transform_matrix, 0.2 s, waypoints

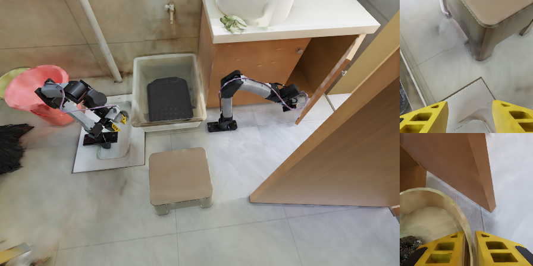R -24 -815 214, 11 -78 -62, -96 7 -26, 8. L -129 165 324, -31 -55 -77, -87 49 0, 39. Camera -695 -140 1164, 50 -8 -86, -12 -99 2
right matrix: -0.244 -0.964 0.107 -0.024 -0.625 0.072 -0.777 -0.815 0.741 -0.256 -0.620 0.214; gripper: 0.008
left matrix: -0.379 -0.871 -0.312 -0.129 -0.673 0.491 -0.553 0.165 0.635 0.000 -0.773 0.324; gripper: 0.039

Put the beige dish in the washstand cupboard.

right matrix: -0.232 -0.963 0.138 -0.021 -0.627 0.039 -0.778 -0.818 0.744 -0.267 -0.612 0.217; gripper: 0.000
left matrix: -0.375 -0.873 -0.313 -0.129 -0.677 0.488 -0.551 0.165 0.633 0.005 -0.774 0.324; gripper: 0.040
